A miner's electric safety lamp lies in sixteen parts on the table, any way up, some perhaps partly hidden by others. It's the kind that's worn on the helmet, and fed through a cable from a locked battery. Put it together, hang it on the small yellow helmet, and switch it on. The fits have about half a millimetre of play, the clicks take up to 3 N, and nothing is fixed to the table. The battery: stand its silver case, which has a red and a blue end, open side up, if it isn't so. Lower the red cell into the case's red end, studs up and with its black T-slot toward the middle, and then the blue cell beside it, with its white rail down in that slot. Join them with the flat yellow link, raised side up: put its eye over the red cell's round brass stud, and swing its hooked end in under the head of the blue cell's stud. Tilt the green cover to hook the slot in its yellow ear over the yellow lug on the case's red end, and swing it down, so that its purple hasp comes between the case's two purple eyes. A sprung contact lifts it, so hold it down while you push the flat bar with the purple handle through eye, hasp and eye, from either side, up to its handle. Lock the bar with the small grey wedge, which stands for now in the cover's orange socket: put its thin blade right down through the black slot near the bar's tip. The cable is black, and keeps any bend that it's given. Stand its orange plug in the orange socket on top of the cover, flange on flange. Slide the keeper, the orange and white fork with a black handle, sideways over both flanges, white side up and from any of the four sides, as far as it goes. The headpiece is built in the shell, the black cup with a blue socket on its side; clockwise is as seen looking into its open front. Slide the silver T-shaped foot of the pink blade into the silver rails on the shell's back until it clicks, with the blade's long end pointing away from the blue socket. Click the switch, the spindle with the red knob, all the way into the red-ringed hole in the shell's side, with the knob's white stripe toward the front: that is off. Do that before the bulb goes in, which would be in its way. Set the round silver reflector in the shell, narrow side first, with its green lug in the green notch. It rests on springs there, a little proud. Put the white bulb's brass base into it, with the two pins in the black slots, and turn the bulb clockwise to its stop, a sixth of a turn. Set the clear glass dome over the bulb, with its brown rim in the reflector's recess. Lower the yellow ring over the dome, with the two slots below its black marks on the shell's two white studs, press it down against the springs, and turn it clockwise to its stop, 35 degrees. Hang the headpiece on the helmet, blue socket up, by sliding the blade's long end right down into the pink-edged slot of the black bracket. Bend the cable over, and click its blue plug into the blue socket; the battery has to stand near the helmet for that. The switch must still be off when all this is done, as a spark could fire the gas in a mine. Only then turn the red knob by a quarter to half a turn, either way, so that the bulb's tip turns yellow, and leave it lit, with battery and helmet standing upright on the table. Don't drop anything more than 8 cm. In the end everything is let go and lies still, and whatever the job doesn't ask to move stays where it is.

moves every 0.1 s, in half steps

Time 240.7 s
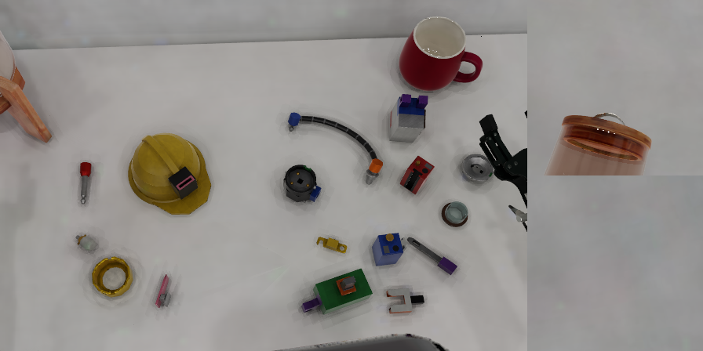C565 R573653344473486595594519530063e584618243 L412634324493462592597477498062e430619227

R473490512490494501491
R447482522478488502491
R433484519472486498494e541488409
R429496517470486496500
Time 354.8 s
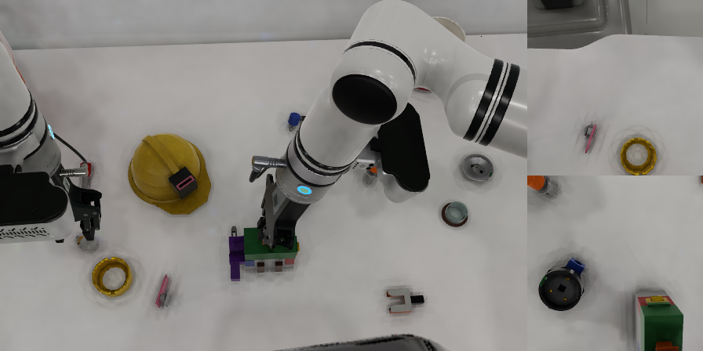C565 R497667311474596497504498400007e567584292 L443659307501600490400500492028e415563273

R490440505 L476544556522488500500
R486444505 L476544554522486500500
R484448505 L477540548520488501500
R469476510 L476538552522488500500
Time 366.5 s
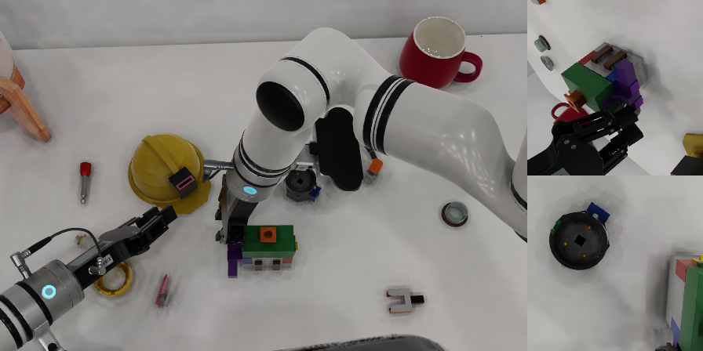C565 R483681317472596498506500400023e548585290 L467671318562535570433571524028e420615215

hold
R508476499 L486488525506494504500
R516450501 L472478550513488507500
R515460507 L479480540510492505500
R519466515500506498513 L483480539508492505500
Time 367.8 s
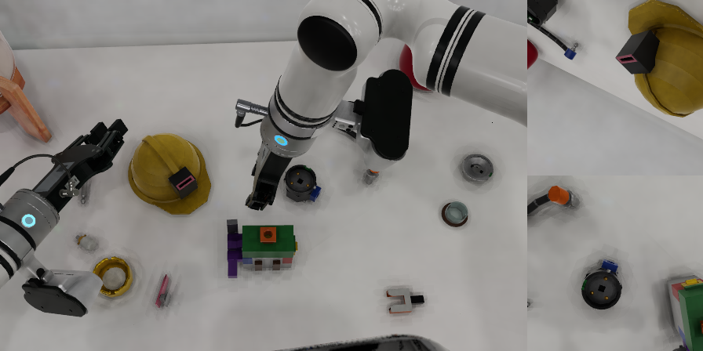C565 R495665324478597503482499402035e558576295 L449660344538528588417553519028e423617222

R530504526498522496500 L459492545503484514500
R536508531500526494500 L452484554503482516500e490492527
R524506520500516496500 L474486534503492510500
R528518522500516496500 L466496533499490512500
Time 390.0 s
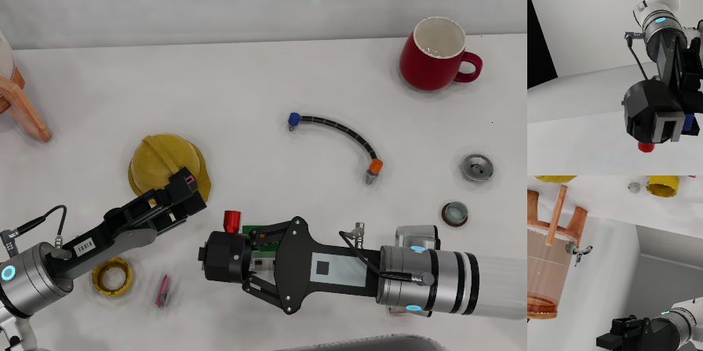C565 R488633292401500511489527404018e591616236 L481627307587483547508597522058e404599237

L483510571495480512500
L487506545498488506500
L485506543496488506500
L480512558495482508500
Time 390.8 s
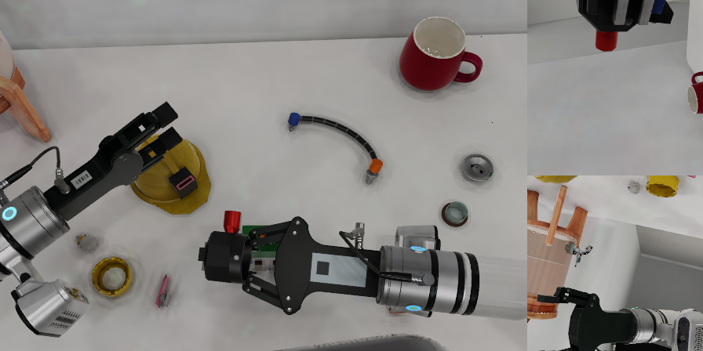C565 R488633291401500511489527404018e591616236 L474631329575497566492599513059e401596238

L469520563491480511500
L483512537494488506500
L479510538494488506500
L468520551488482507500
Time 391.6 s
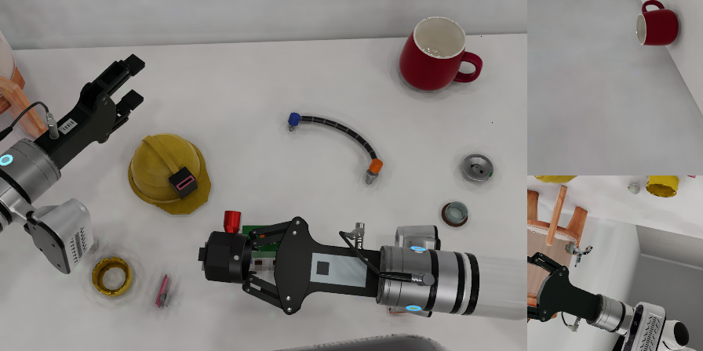C565 R488633291401500511489527404018e591616236 L460642349555518582479597492059e401595240

L463530537484482507500
L459538537481478507500
L468530528482484505500
L471534520480484503500
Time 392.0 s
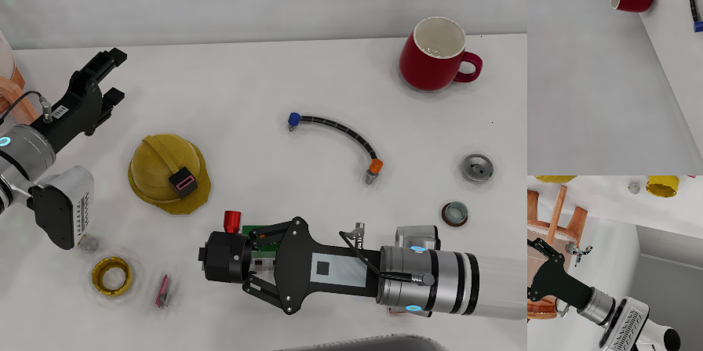C565 R488633291401500511489527404018e591616236 L452649355543532585477594476059e402594242

L459544521476480506500e505498514
L473532514482486505500
L478534506480488503500
L472548500472484504500
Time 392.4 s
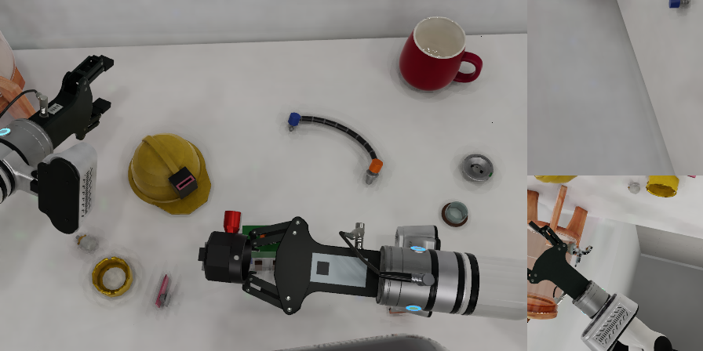C565 R488633291401500511489527404018e591616236 L446658357531547582477588458059e402593245

L469556490466484505500
L477554484466484505500
L482550473466488505500
L491550463464490501500e502446550
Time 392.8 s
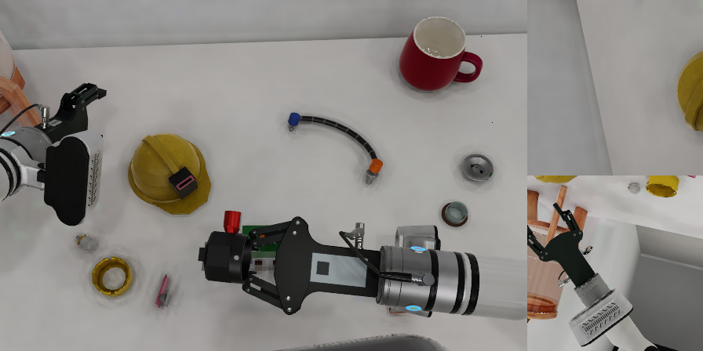C565 R488633291401500511489527404018e591616236 L442671351522568570481573435059e403588251

L497544454464492501500e504438554
L499534456466494503500
L502518474480496501500
L508512471480498499500
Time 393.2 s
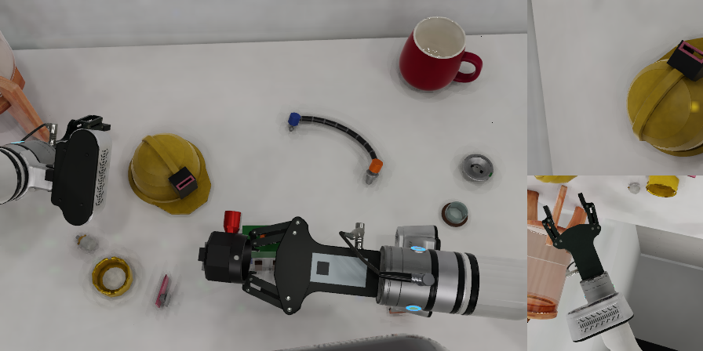C565 R488633291401500511489527404018e591616236 L442678343519581555483558420059e405579260

L510524447472498500500
L509516459478496498500
L515512457478500498500
L518518441472500498500e504506502
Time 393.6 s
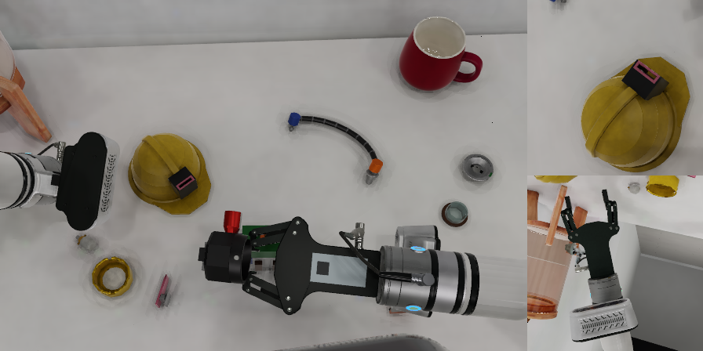C565 R488633291401500511489527404018e591616236 L444682332520590539484542411059e406576263

L518514449476500498500e504510500
L518514443476502498500
L519512432474504498500
L524506442476504496500
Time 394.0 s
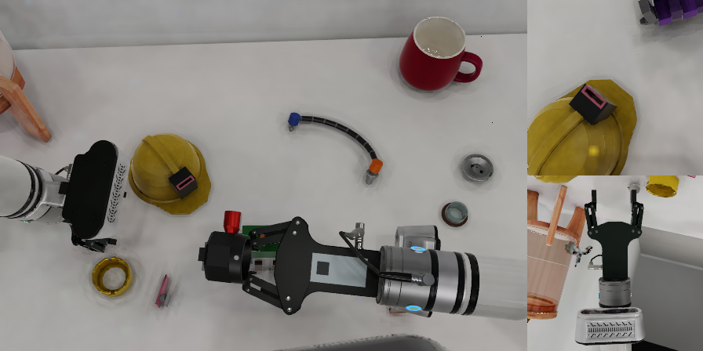C565 R488633291401500511489527404018e591616236 L448685320521595521483525405059e407577263

L526502442476506496500
L522500444478506498500
L520498448482504497500
L515498461486504497500
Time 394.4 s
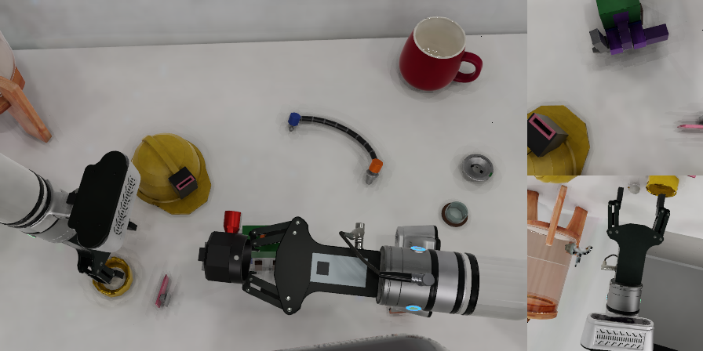C565 R488633291401500511489527404018e591616236 L452685309524597506480511403059e409576265

L514500469488504499500
L510500475490502499500
L510500477492502499500
L507500481494502498500
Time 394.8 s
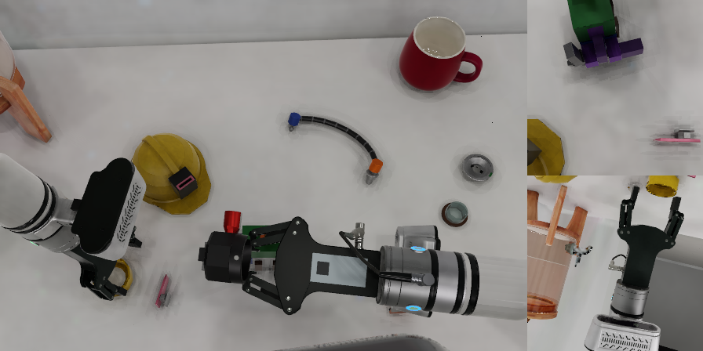C565 R488633291401500511489527404018e591616236 L453685303524597499478505403059e409577265

L507500485494502498500
L505500486494502498500
L507500487496502498500
L507500487496502498500
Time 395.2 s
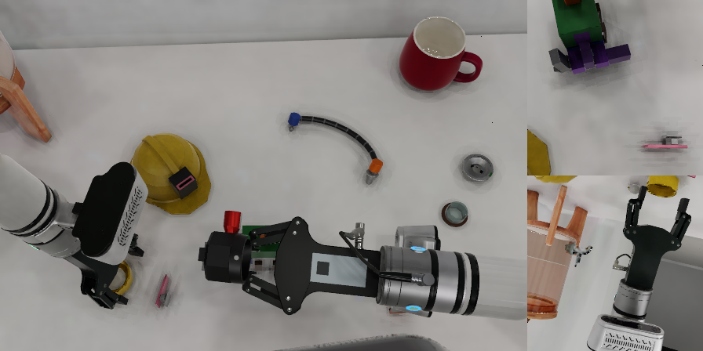C565 R488633291401500511489527404018e591616236 L454685300525597495477501403059e410577265

L505500490
L504500496
hold
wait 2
L508502499
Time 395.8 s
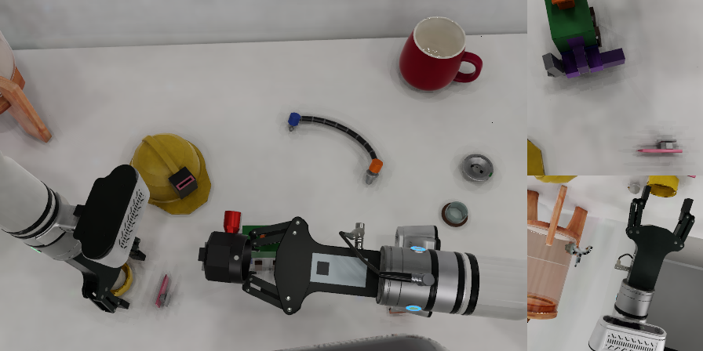C565 R488633291401500511489527404018e591616236 L455685300525597494476501403059e410577266

L512502497
L514502497
L512504497
L514504497
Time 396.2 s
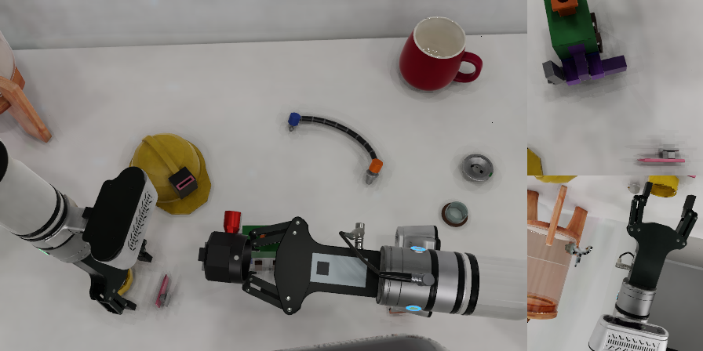C565 R488633291401500511489527404018e591616236 L457686299525597494477501403059e411578266

L512504497
L514504497
L514504497
L512502497
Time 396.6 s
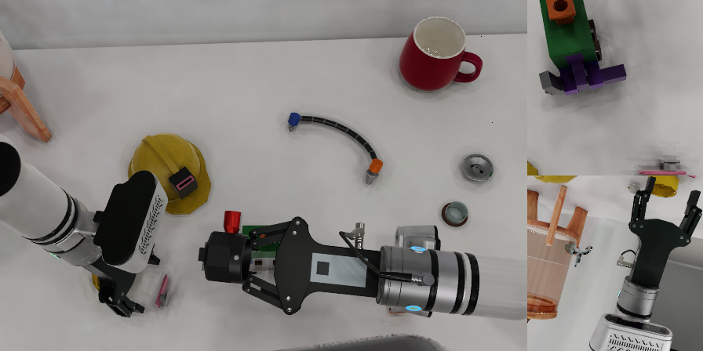C565 R488633291401500511489527404018e591616236 L460687298526597494477501403059e412578267

L512504499
L514506497
L512504497
L510506497
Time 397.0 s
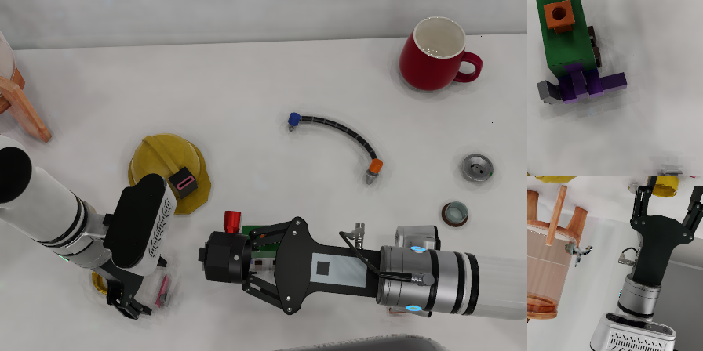C565 R488633291401500511489527404018e591616236 L462687298526597494477501403059e413579267

L510508497
L510508497
L506510500
L506514502
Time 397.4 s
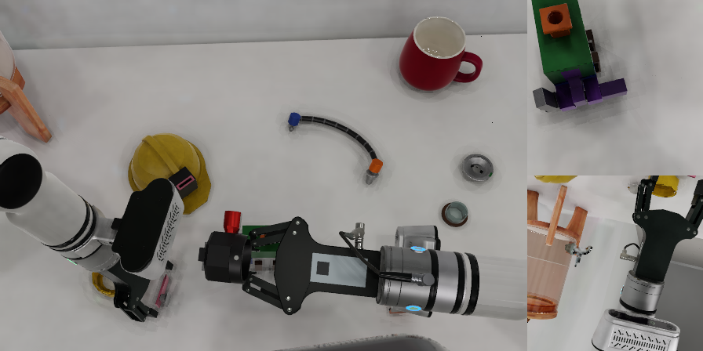C565 R488633291401500511489527404018e591616236 L463689298526596494477501403059e414580267

L504512500
L504512498
L502514500
L502514498
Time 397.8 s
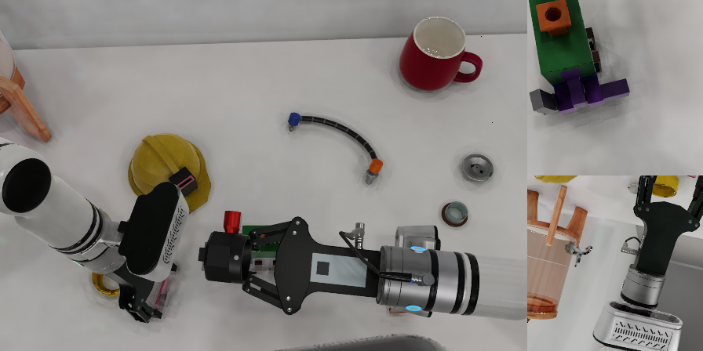C565 R488633291401500511489527404018e591616236 L464691298526597495476501403059e415582268

L500508498
L498504498
L498502500498500502471
L498502500498500500471
